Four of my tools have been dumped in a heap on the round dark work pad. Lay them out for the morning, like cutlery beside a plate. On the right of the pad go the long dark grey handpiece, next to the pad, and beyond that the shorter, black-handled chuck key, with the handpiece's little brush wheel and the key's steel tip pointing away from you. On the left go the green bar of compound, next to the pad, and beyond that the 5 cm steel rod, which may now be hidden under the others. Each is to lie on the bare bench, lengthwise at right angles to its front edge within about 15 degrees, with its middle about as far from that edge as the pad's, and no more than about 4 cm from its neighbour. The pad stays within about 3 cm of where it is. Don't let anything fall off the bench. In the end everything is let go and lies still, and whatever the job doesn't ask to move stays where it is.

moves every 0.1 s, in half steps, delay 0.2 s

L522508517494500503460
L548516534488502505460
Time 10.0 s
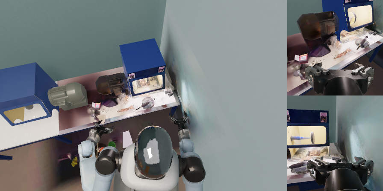C564 R565790363493523597600498507104e571771198 L428795341527560576594500466104e428758198

L545502530496504502460e412478521
L544512520493506505477
L549520530488502505489
L566526530482508508500e294404636
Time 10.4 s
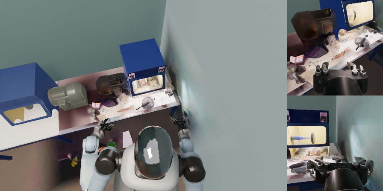C564 R565790363493523597600498507104e571771198 L433797347525564573594501466059e414755204

L547520518487506507500e372440609
L544514525492506507500
L555518533488504505500
L559516545487506507500e428480675
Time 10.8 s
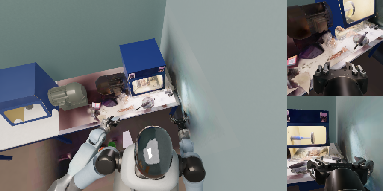C564 R565790363493523597600498507104e571771198 L443800352524571566594501465052e383741224

L540510534493504505500
L538508535494502506500
L551516536488502505500e488500638
L558512549489504507500e496496657
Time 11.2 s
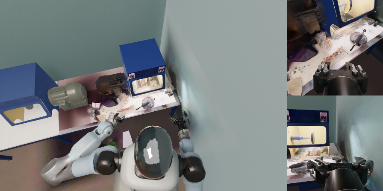C564 R565790363493523597600498507104e571771198 L453804359523577559593501463052e372739251

L536506541494504506500
L541506542494504506500
L550514542490502506500e524500619
L557512550490504506500
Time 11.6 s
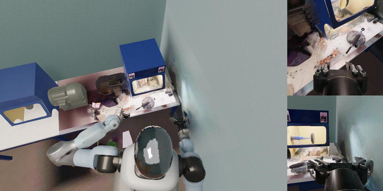C564 R565790363493523597600498507104e571771198 L462807365521582552592501461052e373741275

L535506540494502506500
L536508539493502505500e532490585
L543514538488502505500e538482595
L542508547492502507500
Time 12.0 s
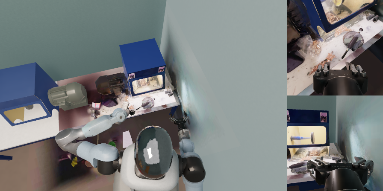C564 R565790363493523597600498507104e571771198 L472810372519587545592501460052e379742295

L533508539494500506500
L521506523
L515506518496500502500e517476539
L516506516495502502500e517468544
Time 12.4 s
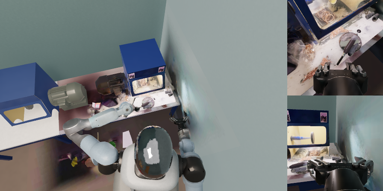C564 R565790363493523597600498507104e571771198 L480812378517590540591501459052e386740309

L516502521496502502500
L512504516
L510504510e512474527
L507502508499500502500e508464530
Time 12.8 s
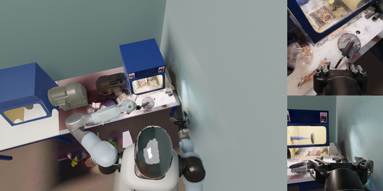C564 R565790363493523597600498507104e571771198 L484813381517592536591500458052e389736316

L506500510
L509500512497500501500
L509502508e513472526
L507500508e510462526
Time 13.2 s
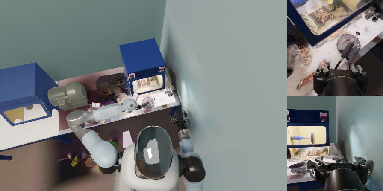C564 R565790363493523597600498507104e571771198 L485814383516592536591501458052e391733320

L501498507
hold
hold
hold
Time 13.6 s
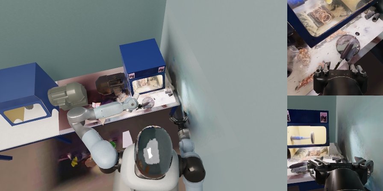C564 R565790363493523597600498507104e571771198 L486814384516592535591500458052e393728324

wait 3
L514504508500512509487
L527508513499522513488
L537506523500528516491
L536510525501530519500e574402576
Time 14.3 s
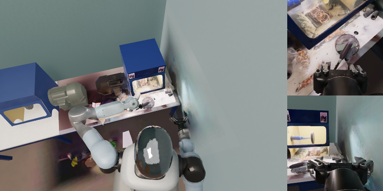C564 R565790363493523597600498507104e571771198 L489815384514593533588503453045e396726327

L535506531502532522500
L527506534502530522500
L513502526501518514500e571418538
L510502524502516513500e565432528
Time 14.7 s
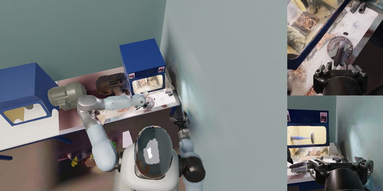C564 R565790363493523597600498507104e571771198 L497817387511595530576511436040e408714339

L513504521500518512500
L517504519500518512500
L510502515501512510500e557454514
L509502512501510507500e551460508
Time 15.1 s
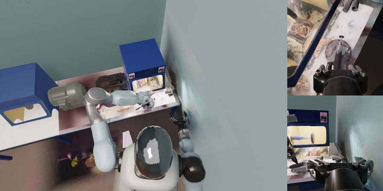C564 R565790363493523597600498507104e571771198 L502818391507596528564517425040e424699346

L507500513501508507500
L504502514502508505500
L509502508500508504500e540470502
L506502506498506503500e549460503
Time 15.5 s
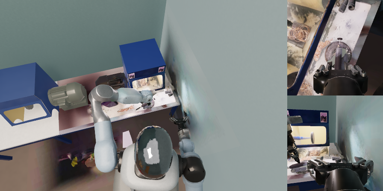C564 R565790363493523597600498507104e571771198 L505819393504596527557520420040e434693348

L505498512502508505500
L500500512502506505500
L503502502e525484500
Le517484498
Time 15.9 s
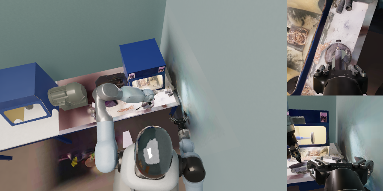C564 R565790363493523597600498507104e571771198 L507819394503596526552521417040e440688348

L495498504
hold
hold
hold
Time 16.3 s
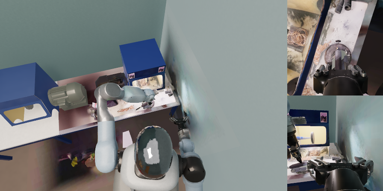C564 R565790363493523597600498507104e571771198 L507819394502596526551521417040e443687348

L498516503
L496532507
L496540502
L499534502e526510503
L502526504e527500501
L497518505
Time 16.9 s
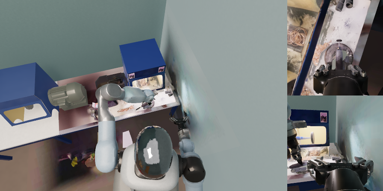C564 R565790363493523597600498507104e571771198 L506824395502596526551522417040e444689349

L497512505
L500512500
L503510495498500499489
L505506491500500500489
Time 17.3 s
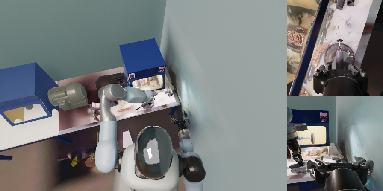C564 R565790363493523597600498507104e571771198 L506827397502596527551522417040e448690349

L504504493500500500464e510494499
L503504495500502500469e510494499
L499502497500502500476
L499502497500500500476
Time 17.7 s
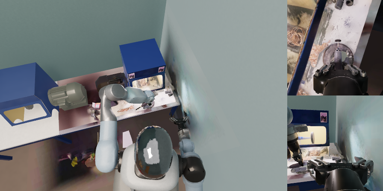C564 R565790363493523597600498507104e571771198 L507828396502596527551522417025e449690349

L499502497500500500476
L499490497
L499478497
L500464500
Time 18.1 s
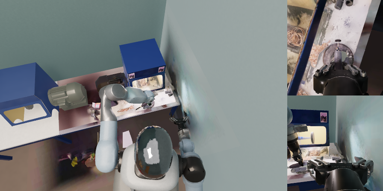C564 R565790363493523597600498507104e571771198 L507828396503596527551522417025e449689349

L502456504
L505472503
L503488502
hold
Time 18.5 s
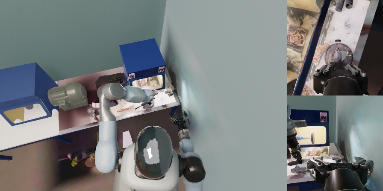C564 R565790363493523597600498507104e571771198 L506822396502596527551522417025e448685348

hold
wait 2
L506498501499494497490
L510498503498488496490
L516500509498476495490
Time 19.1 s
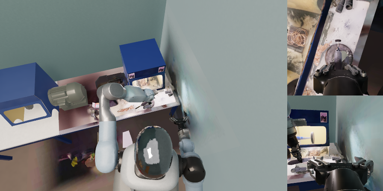C564 R565790363493523597600498507104e571771198 L507821396502596527551522417025e447685348

L522502510498468492490
L529502510497466489490
L527502513499466490490
L525502512499464490490
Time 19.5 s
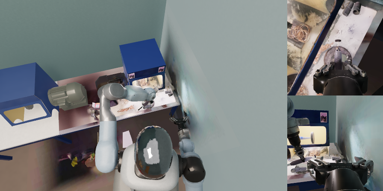C564 R565790363493523597600498507104e571771198 L510821397503597525567517428025e448687349

L527502509497464489490
L528502511497464489490e487548507
L527502513498464492490e480562507
L526504510495464488490
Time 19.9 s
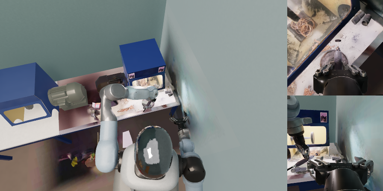C564 R565790363493523597600498507104e571771198 L514821398503597524583511445025e449690349

L528504511495464488490
L523502516496462491490e492560502
L526504515498464492490e490574501
L529508510495462488490
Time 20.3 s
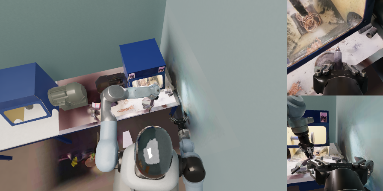C564 R565790363493523597600498507104e571771198 L518821401504597522595503469025e447699350

L526506510494462490490
L526502515496464491490e507560495
L526504515496464491490e504572493
L527518506494464490490
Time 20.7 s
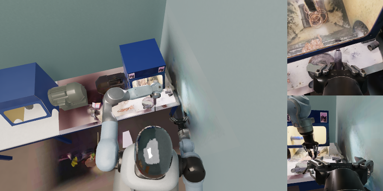C564 R565790363493523597600498507104e571771198 L524821405504598521600497498025e448711350

L524522507496468491490
L517542503497480494490e515568486
L505560503497490498490e511582481
L504566489494496499490
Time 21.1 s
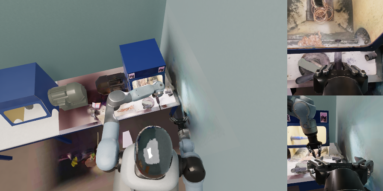C564 R565790363493523597600498507104e571771198 L528823407505598521597491521025e450722349

L503550490
L501526498e502542485
L499516497e497544485
L508510491498498496514
